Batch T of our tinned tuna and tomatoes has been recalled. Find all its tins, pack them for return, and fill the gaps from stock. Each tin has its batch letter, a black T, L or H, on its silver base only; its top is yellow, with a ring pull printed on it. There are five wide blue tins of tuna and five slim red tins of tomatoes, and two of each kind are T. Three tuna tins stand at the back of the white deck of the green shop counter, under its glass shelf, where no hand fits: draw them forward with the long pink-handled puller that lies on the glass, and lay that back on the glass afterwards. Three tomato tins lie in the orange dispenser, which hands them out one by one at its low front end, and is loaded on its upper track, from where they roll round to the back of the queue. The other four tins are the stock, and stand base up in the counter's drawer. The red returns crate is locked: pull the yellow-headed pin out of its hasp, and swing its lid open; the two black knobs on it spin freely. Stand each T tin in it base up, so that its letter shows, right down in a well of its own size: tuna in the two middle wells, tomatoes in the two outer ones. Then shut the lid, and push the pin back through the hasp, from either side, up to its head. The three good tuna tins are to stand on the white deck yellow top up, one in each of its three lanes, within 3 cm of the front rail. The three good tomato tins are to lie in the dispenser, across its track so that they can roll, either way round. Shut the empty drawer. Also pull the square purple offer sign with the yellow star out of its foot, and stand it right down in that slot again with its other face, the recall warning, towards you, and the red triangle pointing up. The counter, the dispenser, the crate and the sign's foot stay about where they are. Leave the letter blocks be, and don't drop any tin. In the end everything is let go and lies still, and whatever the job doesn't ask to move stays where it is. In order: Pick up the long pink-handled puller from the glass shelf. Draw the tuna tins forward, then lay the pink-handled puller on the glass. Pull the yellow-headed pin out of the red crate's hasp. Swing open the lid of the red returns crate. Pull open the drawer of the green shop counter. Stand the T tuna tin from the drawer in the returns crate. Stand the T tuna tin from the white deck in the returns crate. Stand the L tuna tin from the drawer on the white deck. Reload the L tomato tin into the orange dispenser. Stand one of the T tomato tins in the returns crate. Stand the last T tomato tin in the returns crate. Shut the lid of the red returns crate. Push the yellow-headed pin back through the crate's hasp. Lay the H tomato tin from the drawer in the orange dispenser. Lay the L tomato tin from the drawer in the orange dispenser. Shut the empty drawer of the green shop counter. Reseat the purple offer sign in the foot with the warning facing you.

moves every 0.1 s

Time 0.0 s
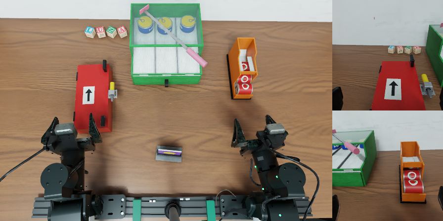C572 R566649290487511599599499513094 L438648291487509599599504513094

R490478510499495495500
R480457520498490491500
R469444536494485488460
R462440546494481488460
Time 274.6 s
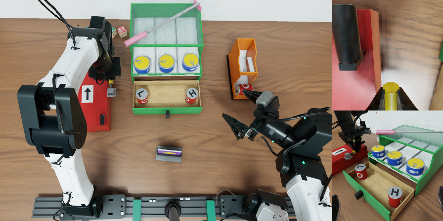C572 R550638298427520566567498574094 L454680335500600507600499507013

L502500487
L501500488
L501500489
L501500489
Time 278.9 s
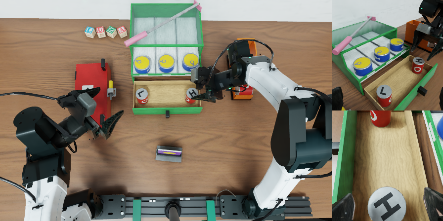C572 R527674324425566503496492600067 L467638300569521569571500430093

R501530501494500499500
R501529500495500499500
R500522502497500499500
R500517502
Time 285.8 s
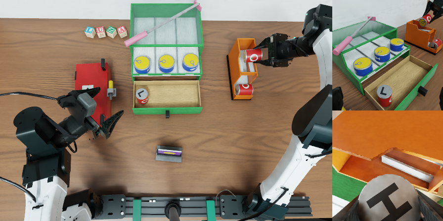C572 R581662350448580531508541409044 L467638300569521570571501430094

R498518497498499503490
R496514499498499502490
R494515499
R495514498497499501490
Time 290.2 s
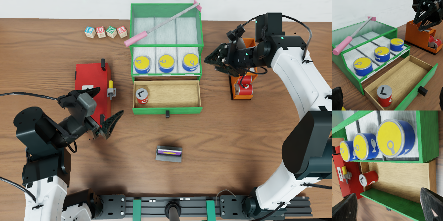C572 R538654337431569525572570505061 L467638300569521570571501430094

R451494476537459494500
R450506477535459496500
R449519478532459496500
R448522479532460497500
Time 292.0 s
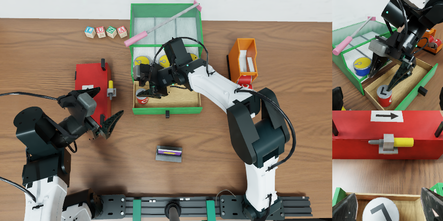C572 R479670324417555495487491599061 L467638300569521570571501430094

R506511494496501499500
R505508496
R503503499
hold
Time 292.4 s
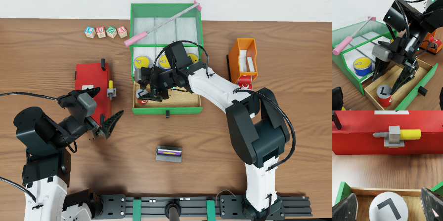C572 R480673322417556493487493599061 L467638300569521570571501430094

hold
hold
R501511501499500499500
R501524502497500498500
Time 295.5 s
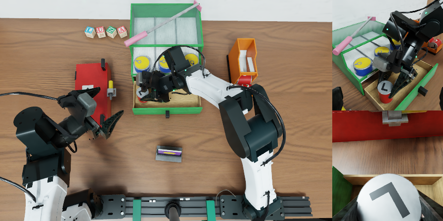C572 R481682322420559491489499599044 L467638300569521570571501430094

R545425517493524501490
R561446512479533498490
R568467506467539497490
R567475504463541498490
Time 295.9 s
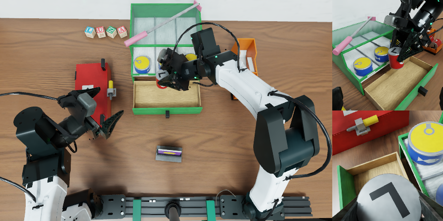C572 R502663330422562509524517596044 L467638300569521570571501430094

R561467508466542501490
R558458512470543503490
R556456511471544505490
R555455512473545506490
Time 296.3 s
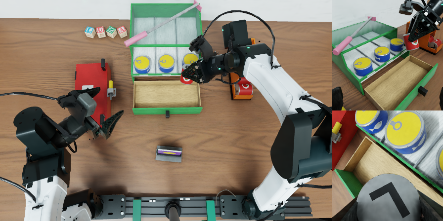C572 R523658334430569519563546563044 L467638300569521570571501430094

R554471513470546506490
R554488514467547506490
R554492514467547506490
R554493514469548507490
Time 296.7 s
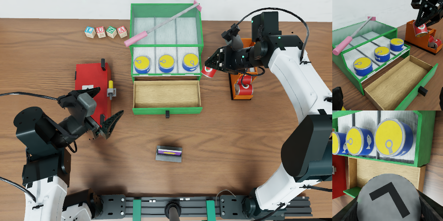C572 R542654338439575527579561508044 L467638300569521570571501430094

R554495516470549508490
R554497516470549508490
R555500517471550509490
R555502518472551509490
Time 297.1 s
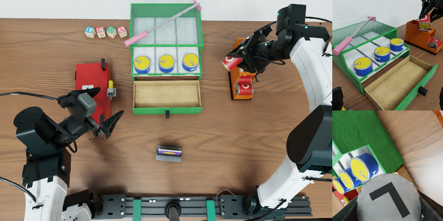C572 R561655343450580531564559451044 L467638300569521570571501430094

R557504518473551510490
R557506519474552510490
R556504515478548508490
R555501511481543506490
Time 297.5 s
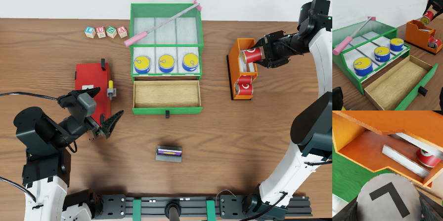C572 R578657349458585533529547417044 L467638300569521570571501430094

R521504505487526506490
R490510503493510507490
R479509500496502506490
R479507498497499505490
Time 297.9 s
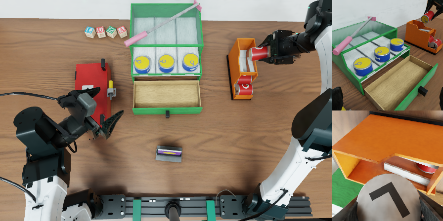C572 R584658351462586533509539408044 L467638300569521570571501430094

R484506496497499505490
R488506496497499504490
R489506496497499504490
R489506496498499503490
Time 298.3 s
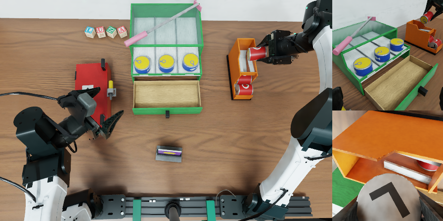C572 R583659351460586532508538408044 L467638300569521570571501430094

R490504496498499503490
R492501497
R496497499
R499497499
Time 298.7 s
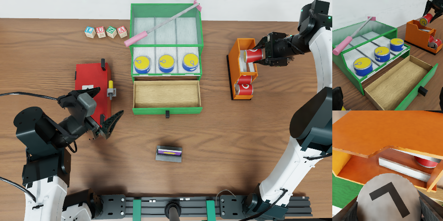C572 R581661350458586530508537407044 L467638300569521570571501430094

R500497500
R500497500
R501497500
R501497500
R501497500
R501497500
R501497500
R501497500
R501497500
R499504500503499500490
R498511500505498501490
R498514498503498502490
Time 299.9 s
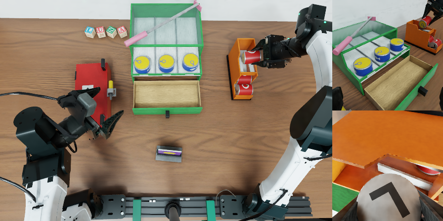C572 R580665350457585531508538408044 L467638300569521570571501430094

R498509497501499501490
R496503501501499501490
R494502501
R495501501
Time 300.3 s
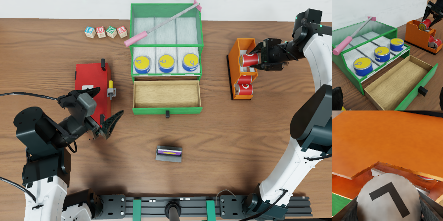C572 R580667350456585531508538408044 L467638300569521570571501430094

R496501500
R497502500
R498504501500499500490
R499505500
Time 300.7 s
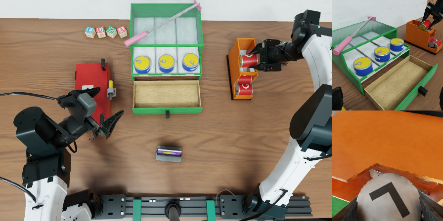C572 R580668349456585531508538408044 L467638300569521570571501430094

R499507501499500500490
R499507501
R499507501
R499507500
R499507501
R499507500
R499507500
R499507500
R500506499
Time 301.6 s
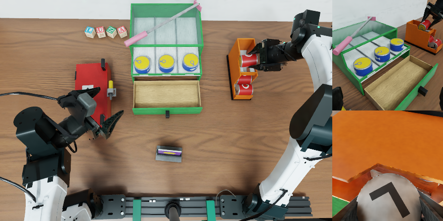C572 R579668350456585531508538408044 L467638300569521570571501430094

R500506499
R500506499
R500506499
R500506499
R500506500
R500505499
R499504500
hold
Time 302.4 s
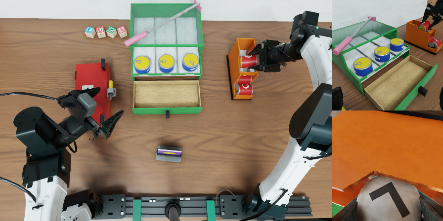C572 R580670350457585530508537407044 L467638300569521570571501430094

hold
R499500500500499501514
R499499500500499501509
R498500500500499501508
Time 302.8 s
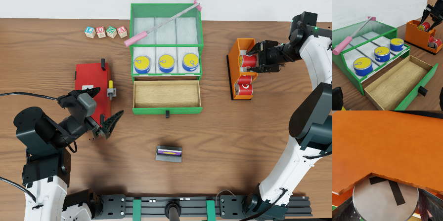C572 R579670350455584530508537407053 L467638300569521570571501430094

R501497500
R502471499506500498500
R501447499512500496500
R487444487514493488500
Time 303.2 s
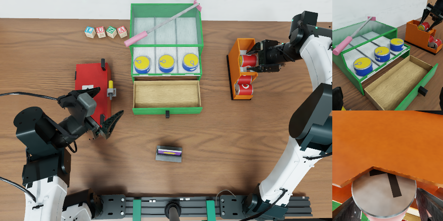C572 R578667349456584531509538408053 L467638300569521570571501430094

R473445474516486480500
R456463462514478474500
R449481455511475471500
R451494451511474468508
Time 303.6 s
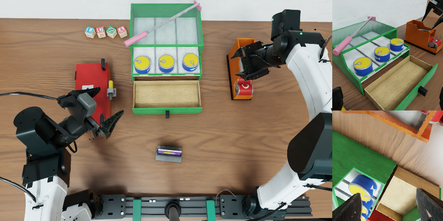C572 R559659336464589530539543419055 L467638300569521570571501430094

R454497452513474466508
R457497453517473465500
R459498455520473465500
R460499458523473466500
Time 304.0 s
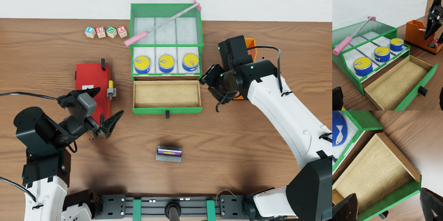C572 R536662318481592533577535446060 L467638300569521570571501430094

R460499462527473467500
R459514467527473466500
R460528470526474465500
R465533478527478467500
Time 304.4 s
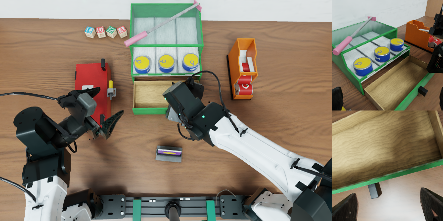C572 R514670304489586550597519488060 L467638300569521570571501430094

R469535486528482469500
R488538502520490478500
R503540516511497486500
R509522532507502493500
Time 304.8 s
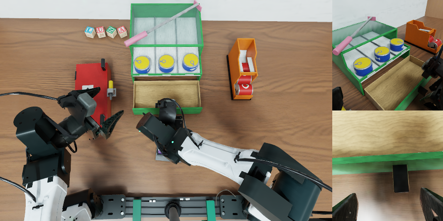C572 R504686301494579562600503507060 L467638300569521570571501430094

R506504541507503497500
R504490551507503499500
R500484558507502500500
R502484561506501500500
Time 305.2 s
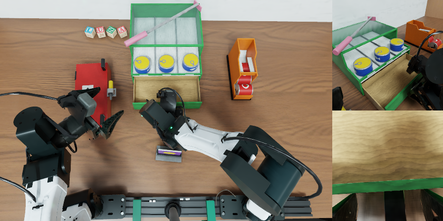C572 R505689313497578563600500505060 L467638300569521570571501430094

R503485562505501499500
R504485562505501499500
R504485561505501499500
R504485551504501499500
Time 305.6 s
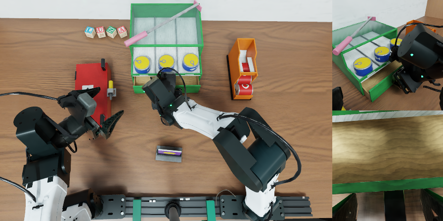C572 R504689328497578563600500505060 L467638300569521570571501430094

R505485541504501499500
R507483538505501499500
R509480540506501499500
R505488523504502499500
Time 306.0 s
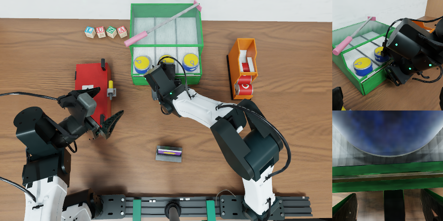C572 R504689336496578562600500506060 L467638300569521570571501430094

R501498505503502500500
R501498504503503500500
R504498505503503500500
R505497506503503500500
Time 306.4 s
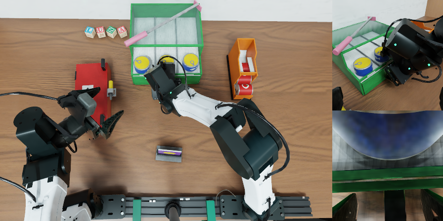C572 R504690337496578562600500506060 L467638300569521570571501430094

R505496505503503500500
R505496505503503500500
R505496505503503500500
R505496505503503499500
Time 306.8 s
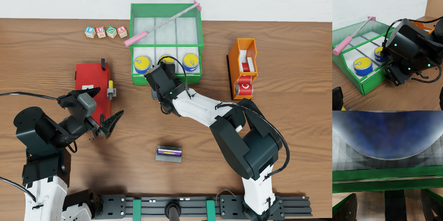C572 R504690337496578563600500506060 L467638300569521570571501430094

R505496505502502499500
R504496504502502499500
R503496504
R503496503
R502496503
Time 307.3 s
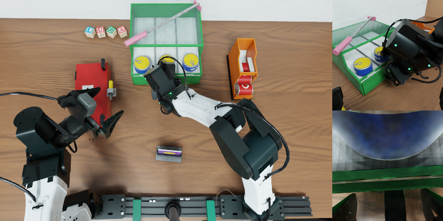C572 R504690337497578563600500505060 L467638300569521570571501430094

R502497503
R502497503
R502497503
R502497503
R502497503
R502497503
R502497503
R501497502
R501498502
R501498502
R501498502
R501498502
R503480492503501500500
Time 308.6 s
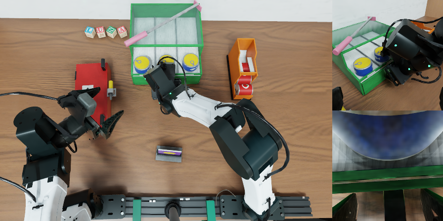C572 R504689337498577564600499505060 L467638300569521570571501430094

R505461483505502500500
R507449470505502500500
R501446458503500502500
R492467448492483497500
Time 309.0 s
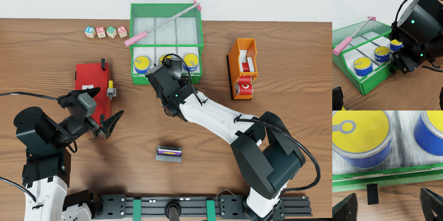C572 R510673332504571570600494500060 L467638300569521570571501430094

R487489442483467491500
R491502445478457487500
R493506447476452486500
R492504445476447487500
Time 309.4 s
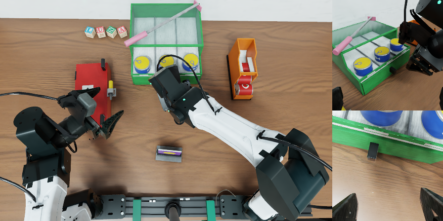C572 R512670320499583556592479534060 L467638300569521570571501430094

R492501444477445490500
R491498441478443493500
R489496438479442496500
R489493435479442500500
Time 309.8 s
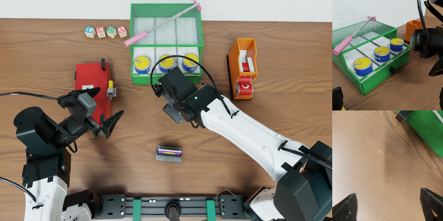C572 R514668307491593536560477576060 L467638300569521570571501430094

R490491434480441503500
R488482443484446507500
R486473452488451511500
R480491461488467511500
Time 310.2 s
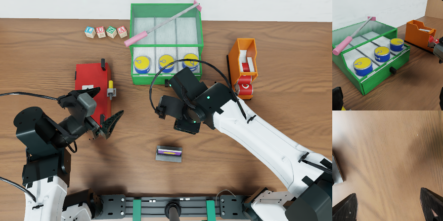C572 R517664295483597516519487597060 L467638300569521570571501430094

R475510467487481510500
R477514471487490508500
R482514472487494506500
R485512472487494506500
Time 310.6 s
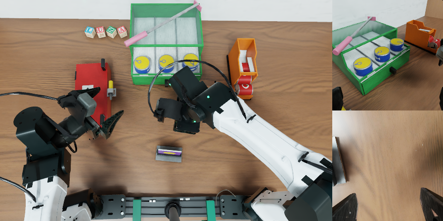C572 R514664295480597514512488599060 L467638300569521570571501430094

R486511473488495506500
R486511473488495506500
R487511473488495506500
R488508476489496506500
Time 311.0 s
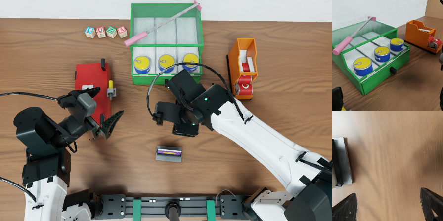C572 R513666292479597510509492599060 L467638300569521570571501430094

R490505482491497505500
R492502488493498504500
R495501491495499503500
R497500495497499502500
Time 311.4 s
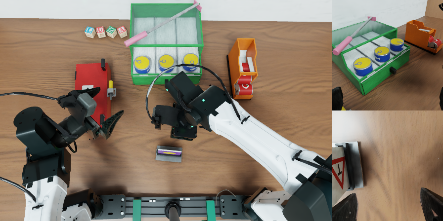C572 R511667289475597503508499600060 L467638300569521570571501430094

R499499497
hold
hold
hold
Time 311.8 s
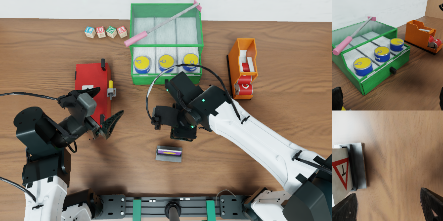C572 R511667288474597502507500600060 L467638300569521570571501430094

hold
R498494485503501500500
R495489470505501500500
R491488460507502502500
R488488462508504505500
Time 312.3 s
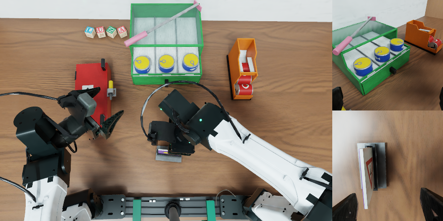C572 R508667276474597502503499600060 L467638300569521570571501430094

R494513479505506501470
R501537494502507496470
R503540501499506496486
R502536499497504498500
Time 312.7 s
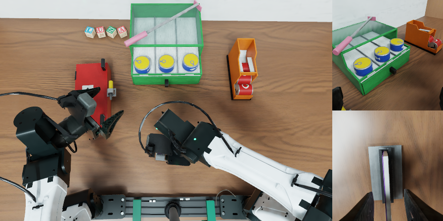C572 R507675271474597503506499600031 L467638300569521570571501430094

R499518500
R498507501
R497501502
R497500502
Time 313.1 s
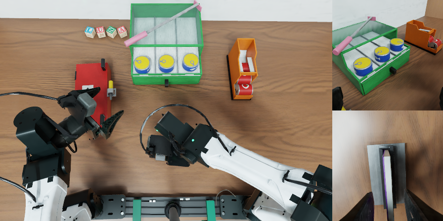C572 R507680270475597502507500600031 L467638300569521570571501430094

R498500502
R498500502
R498500502
R499501501
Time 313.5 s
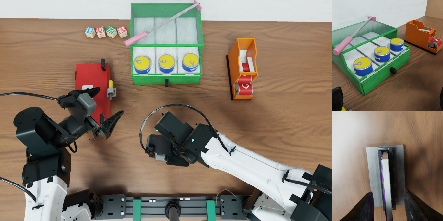C572 R507680271474597503508499600031 L467638300569521570571501430094

hold
hold
hold
hold
R500500500500500500470
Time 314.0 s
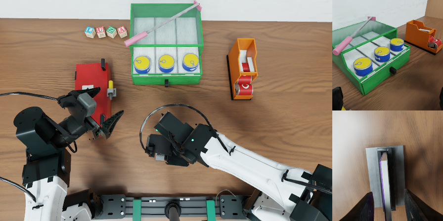C572 R507680271474597503508499600031 L467638300569521570571501430094

R500500500500499500470
R500500500500499500492
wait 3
R502483501503500503497
R502467500506500507497
